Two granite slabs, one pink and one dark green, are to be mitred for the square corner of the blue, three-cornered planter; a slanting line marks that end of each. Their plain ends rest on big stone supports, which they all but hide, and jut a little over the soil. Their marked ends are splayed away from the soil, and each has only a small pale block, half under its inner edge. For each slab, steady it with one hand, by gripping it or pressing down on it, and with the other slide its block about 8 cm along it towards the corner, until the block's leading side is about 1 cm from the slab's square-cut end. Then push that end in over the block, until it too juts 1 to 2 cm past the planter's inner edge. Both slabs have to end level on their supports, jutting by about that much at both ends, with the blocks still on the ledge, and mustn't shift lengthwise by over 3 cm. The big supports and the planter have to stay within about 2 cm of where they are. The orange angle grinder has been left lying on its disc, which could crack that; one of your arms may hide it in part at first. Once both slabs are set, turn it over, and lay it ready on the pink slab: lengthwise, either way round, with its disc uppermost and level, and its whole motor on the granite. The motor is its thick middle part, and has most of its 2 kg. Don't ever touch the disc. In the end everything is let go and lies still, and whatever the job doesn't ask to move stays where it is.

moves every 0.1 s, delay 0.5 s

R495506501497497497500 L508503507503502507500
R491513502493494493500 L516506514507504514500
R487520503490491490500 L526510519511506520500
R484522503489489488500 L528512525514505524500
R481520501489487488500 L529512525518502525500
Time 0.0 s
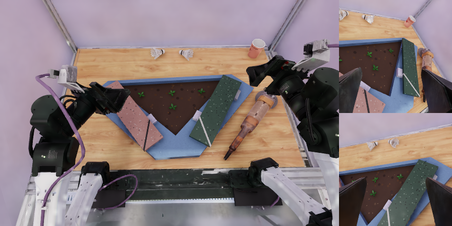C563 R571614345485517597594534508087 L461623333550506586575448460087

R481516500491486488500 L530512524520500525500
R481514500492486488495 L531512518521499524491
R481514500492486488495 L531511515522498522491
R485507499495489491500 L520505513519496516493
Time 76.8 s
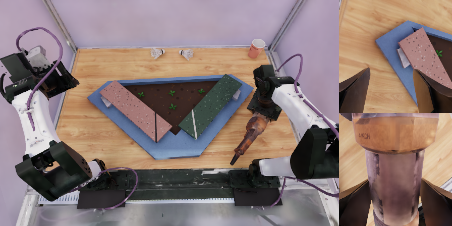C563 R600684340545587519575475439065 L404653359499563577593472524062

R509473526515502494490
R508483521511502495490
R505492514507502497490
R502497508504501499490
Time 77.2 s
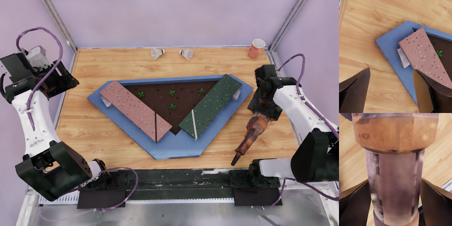C563 R601681341545586524576478439065 L404653359499563577593472524062

R500499505
R500499504
R499499504
R499500504
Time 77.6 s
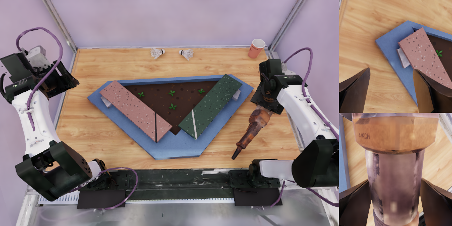C563 R603675347549581533574481435065 L404653359499563577593472524062

R499500503
R499500503
hold
hold
hold
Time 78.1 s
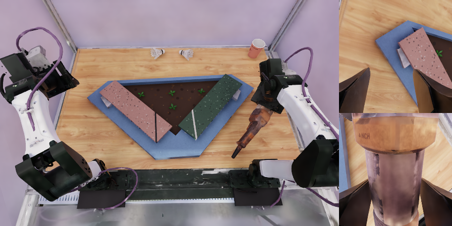C563 R603674347549581533574482435065 L404653359499563577593472524062

hold
R485498501499494504490
R471495502499488508490
R457492503498483512490
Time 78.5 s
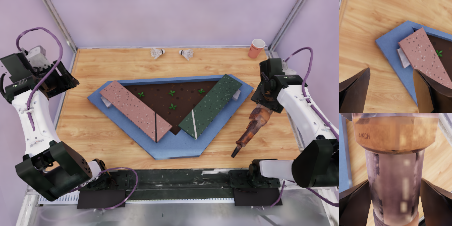C563 R603674348549580534574482435065 L404653359499563577593472524062

R445490502498479516490
R450493500497481516490
R448495497496480517490
R447496493495480517490
R450496491494481516490
R443494492495479517490
R437492494495478519490
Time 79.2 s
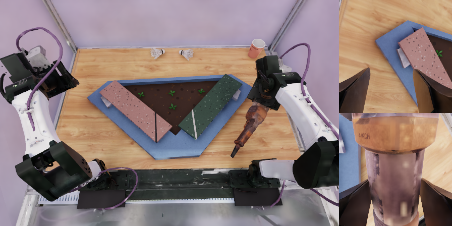C563 R594670351540582541582488444065 L404653359499563577593472524062

R437492494496479519490
R434493494495478520490
R432496493494478521490
R431497492492478521490
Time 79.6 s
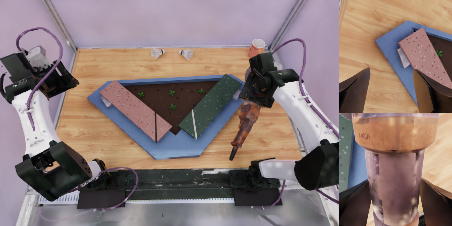C563 R585668350529585543589493454065 L404653359499563577593472524062

R428499492491478521490
R425499492490478522490
R425499491491478522490
R423497490491477523490
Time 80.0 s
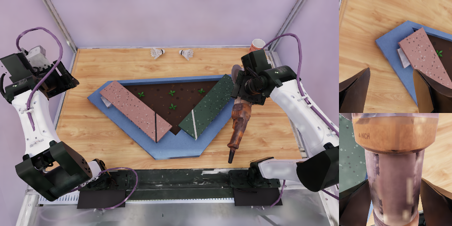C563 R572664350516586548595501468065 L404653359499563577593472524062

R423496489491477524490
R423494489490478524490
R421493489490477525490
R419491488490476526490
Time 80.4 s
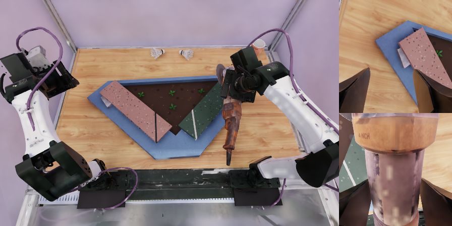C563 R559662350502588547598506483065 L404653359499563577593472524062

R420490486490476526490
R419487484491475527490
R417484484491474528490
R430484484492478526490
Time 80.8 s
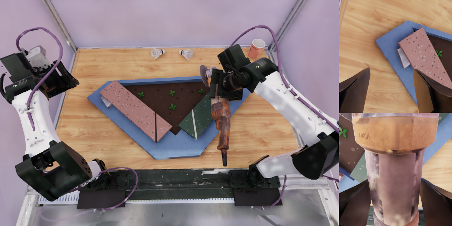C563 R545661350490589544599513496065 L404653359499563577593472524062

R429482483492478527490
R427480481492476528490
R421478479491474528490
R428479478491476528490
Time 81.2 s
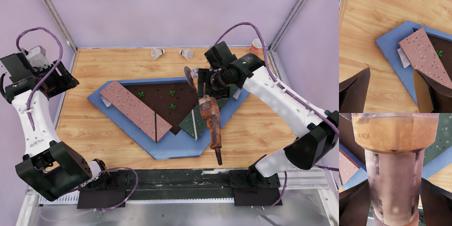C563 R533661350479590539598519508065 L404653359499563577593472524062

R425477475490475529490
R423475472490473531490
R434475473490476528490
R427473471489474530490
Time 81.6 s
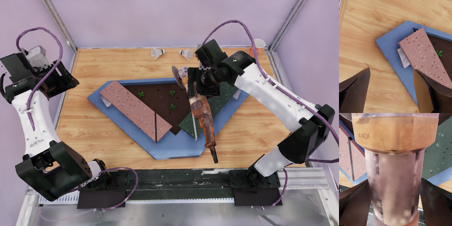C563 R523660351471589536596524517065 L404653359499563577593472524062

R437474470489476528490
R433471469489475529490
R426471467488472531490
R433470467488474530490
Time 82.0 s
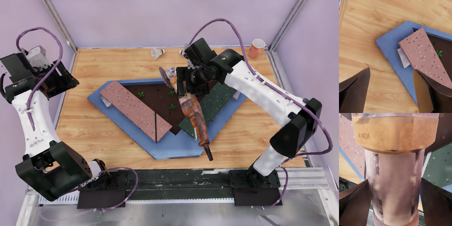C563 R512659351463587532592530526065 L404653359499563577593472524062

R440470467488476529490
R436469464487474531490
R445467464487476529490
R438466464487474531490
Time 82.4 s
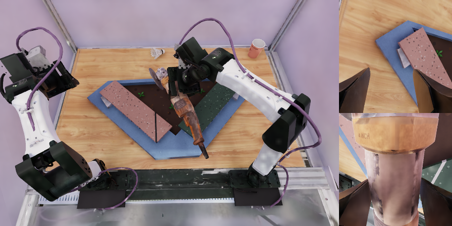C563 R505660351458586528589533531065 L404653359499563577593472524062

R444466462487475530490
R435468461486472532490
R440466461486473532490
R446464461487475531490
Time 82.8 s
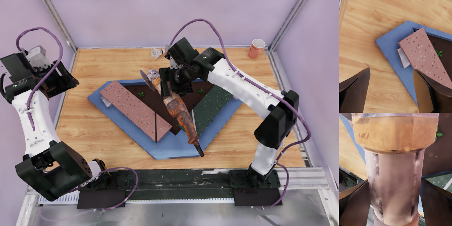C563 R498661351453585524585537536065 L404653359499563577593472524062

R441464460486473532490
R449460459486475531490
R451459459486476531490
R447461457485474532490
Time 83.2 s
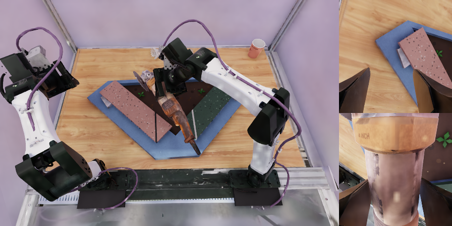C563 R491663351449584520582540540065 L404653359499563577593472524062

R452459456485474530490
R454459456485475530490
R458457456486476529490
R463455454486477529490
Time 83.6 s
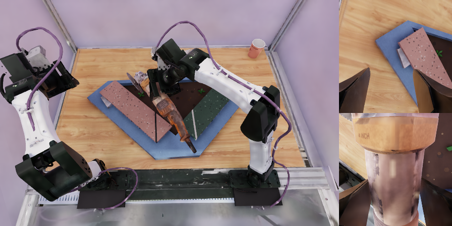C563 R486665352446582518579543543065 L404653359499563577593472524062

R464454455486477529490
R464454455486478529490
R464455455486477529490
R459459456485476529490
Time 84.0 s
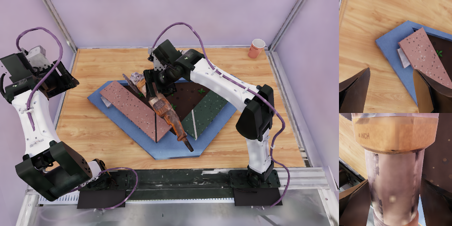C563 R483666352445582515578544545065 L404653359499563577593472524062

R458464458484475528490
R458469461484475527490
R460476465484476525490
R465484468484477523490
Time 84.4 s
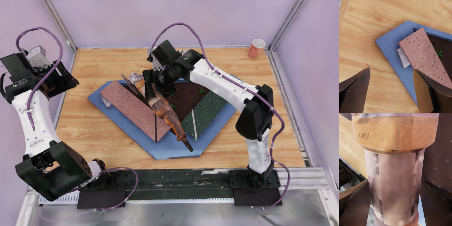C563 R482665352442580514576546546065 L404653359499563577593472524062

R469489469483478520490
R472489469483478519490
R472486468484478520490
R472481466484478521490
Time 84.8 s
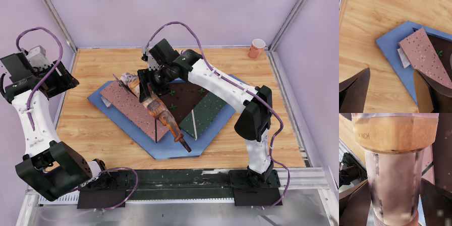C563 R475661349434575509568553551065 L404653359499563577593472524062

R475477464485478522490
R475474464485478522490
R477472464485478522490
R478473465485479521490
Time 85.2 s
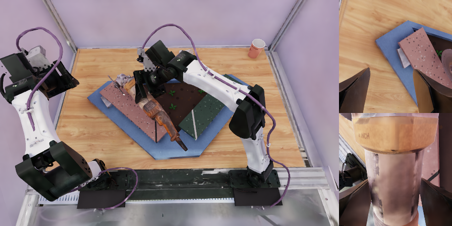C563 R472665350434575507566554551065 L404653359499563577593472524062

R479474465485479521490
R480475465485479520490
R481476465485480520490
R482475467486481519490
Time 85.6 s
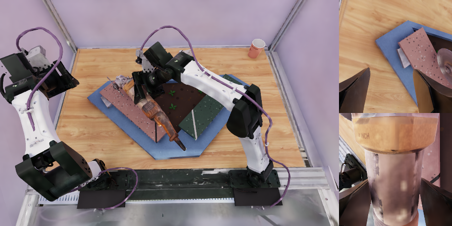C563 R471666350433574505565555552065 L404653359499563577593472524062

R484474468487482518490
R485474470488483518490
R486475472489484517490
R486476474490485516490
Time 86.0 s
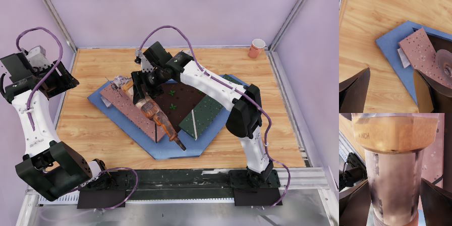C563 R470665349432573503564557552065 L404653359499563577593472524062

R487477476491486515490
R489479479492487514490
R490480481493488513490
R490482483494489512490
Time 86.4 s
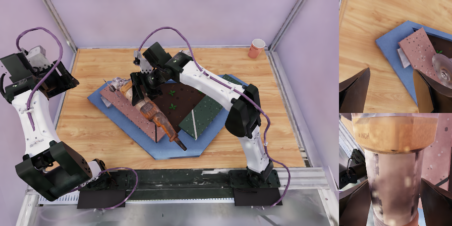C563 R469665347430571498560561552065 L404653359499563577593472524062

R491483485494491511490
R492484488495492510490
R492486490496493509490
R493488492497494508490
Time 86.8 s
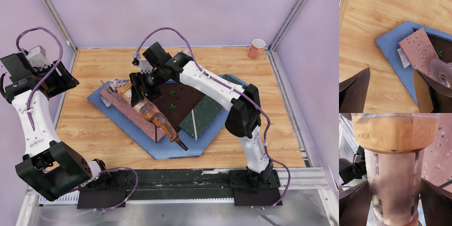C563 R468664345428569493556564552065 L404653359499563577593472524062

R494490494498495507490
R494491496499496506490
R495492496499497505490
R495493495499497505490
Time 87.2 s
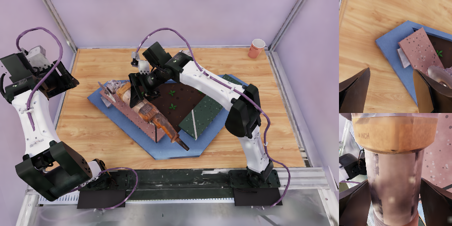C563 R467662342425565488551569552065 L404653359499563577593472524062

R495493496499497505490
R496493496499497505490
R496493496499497505490
R496493496498497504490
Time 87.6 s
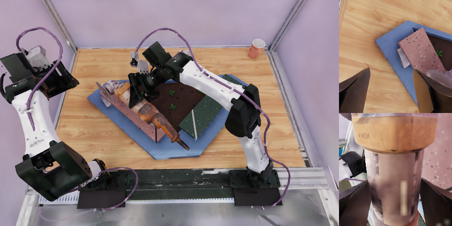C563 R466661342424564486549570552065 L404653359499563577593472524062

R496493495498497504490
R496494495498497504490
R496494495498497504490
R496494496498497504490
R496493496498497504490
R496494496498497504490
R496498495498497504490
R496503495498497504490
R495512495498497504490
R495521495498497504490
R496531495498497504490
R498535493497497502490
R499533493497497502490
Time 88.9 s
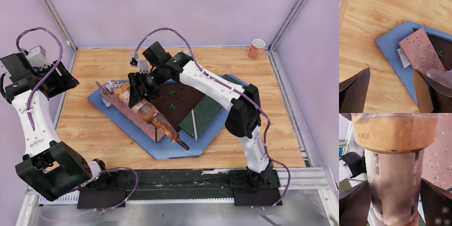C563 R466661342424563486549570552065 L404653359499563577593472524062

R498528493498497504490
R495526495499497505490
R495529495499497505490
R497526493499497504490
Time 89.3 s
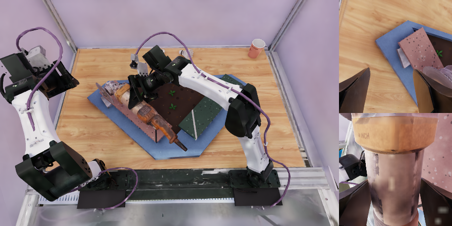C563 R465668342423563486548571552065 L403653359499563577593472524062

R497526493498497503490
R498525492498497502490
R499525492497496502490
R499520491498496502490
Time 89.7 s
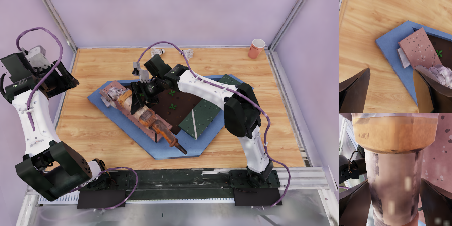C563 R465675342423563486548571551065 L403653359499563577593472524062

R500520491497496501490
R500520491497497501490
R501520490497496501490
R501521490497496501490
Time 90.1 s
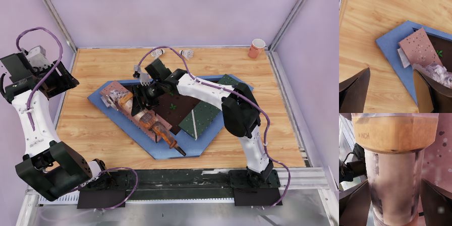C563 R465680343423562487548571552065 L403653359499563577593472524062

R502523490497497501490
R502524490497497500490
R502521489497496500490
R502517490497496500490
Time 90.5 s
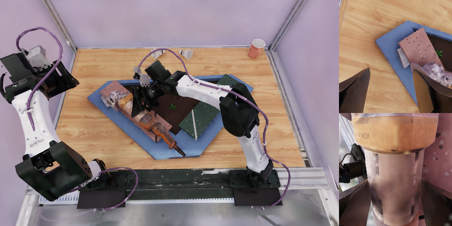C563 R465683343422562487548571552065 L403653359499563577593472524062

R501514490497497501490
R501514490497497501490
R501514490497497501490
R502514490497496501490
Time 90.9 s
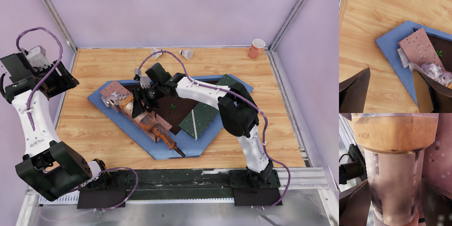C563 R465685343423562487548571552065 L403653359499563577593472524062

R502514490497497500490
R503514490497497499490
R504514491497498498490
R505514492497499496490
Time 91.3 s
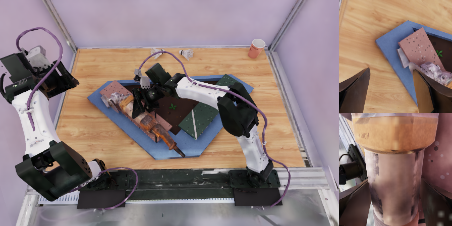C563 R465685343422561487547571552065 L403653359499563577593472524062

R506514493498499495490
R506514494498500494490
R506514494498500494490
R506513494498500495490
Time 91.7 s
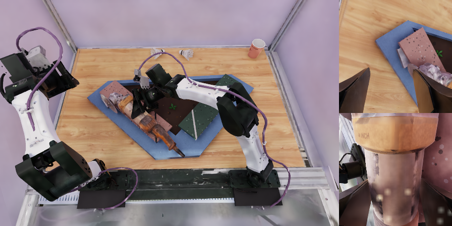C563 R464685342420558484543574553065 L403653359499563577593472524062

R506513494498500495490
R506513494498500495490
R506513495498500494490
R506513495497500494490
R506512495497500495490
R506512495497501495490
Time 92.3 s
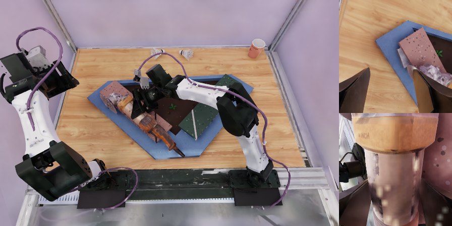C563 R464685342419557484542574553065 L403653359499563577593472524062

R505512495497501495490
R505512495497501495490
R505512496497501495490
R505511496497501495490
R505511496497501495490
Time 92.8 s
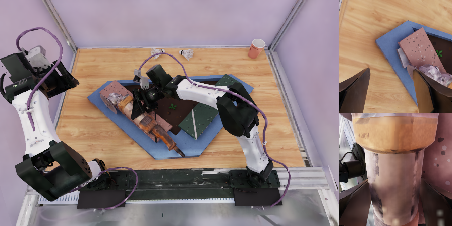C563 R464685342419557484541574553065 L403653359499563577593472524062

R505511496497501495490
R505510496497501495490
R504510497498501496490
R504510497498501496490
R504509497497501496490
R504509497497501496490
R504509497497501496490
R504509497497501496490
R504509497497501496490
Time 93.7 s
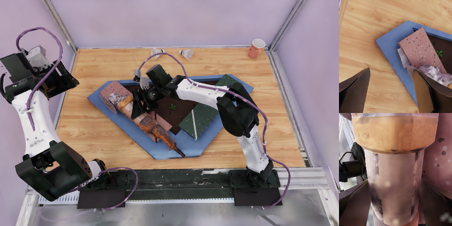C563 R464685342419557484541573554065 L403653359499563577593472524062

R504509497497501497490
R504509497497501497490
R504509497497501497490
R504509497497501497490
R504509498497501497490
R504509498497501497490
R505512499498501496490
R506516500498501495490
R506516499498501495490
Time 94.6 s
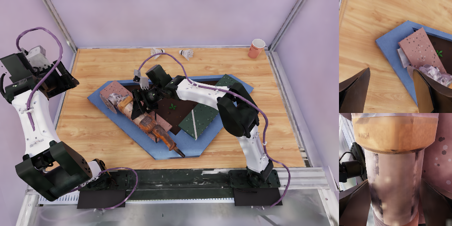C563 R464685342419557485541573555065 L403653359499563577593472524062

R506516499498501495490
R505515499498501495490
R506516499498501495490
R506515500498501495490
R505515500498501495490
R505515499498501495490
R506515499498501495490
R506515499498501495514
R505515499498501495508
R506515500498501495508
R506519503499502495500
R505518506500503495500
R505518506500503495500
R506517506500502495505
R507515507500502496505
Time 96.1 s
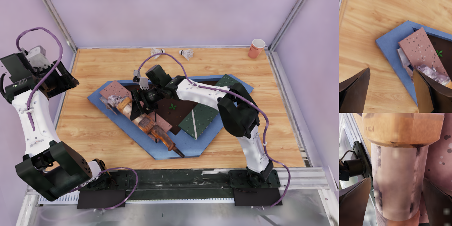C563 R464684340420557483541574554073 L403653359499563577593472524062

R510509509503502495511
R513503512506503494508
R517495514509503491506
R521488518512504489500
R523478521515505488500
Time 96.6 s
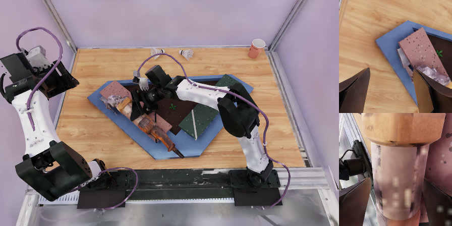C563 R464684340420557482540574554076 L403653359499563577593472524062

R522467525518505489500
R517460531524505490500
R510451539531506491500
R503446542537505492500
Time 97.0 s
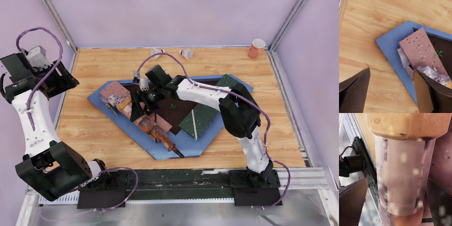C563 R466684338423561481543571555083 L403653359499563577593472524062

R500445541539505492500
R496448538540505491500
R494452536539506490500
R490458533539507490500
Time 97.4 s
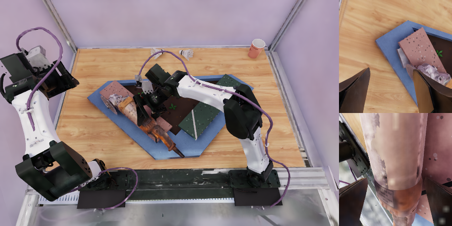C563 R474683335438576482556560557083 L403653359499563577593472524062

R486465530537508490500
R484480527536508489500
R482490527535509487500
R483496529534510487500
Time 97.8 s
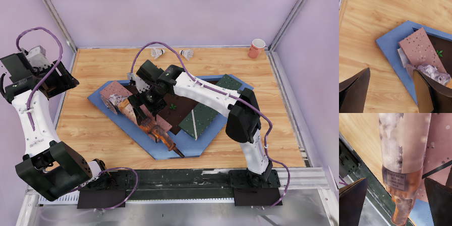C563 R475675333450587498561537570083 L403653359499563577593472524062

R483495533535510489500
R487496537535511490500
R490496540534511491500
R490491543529511497500
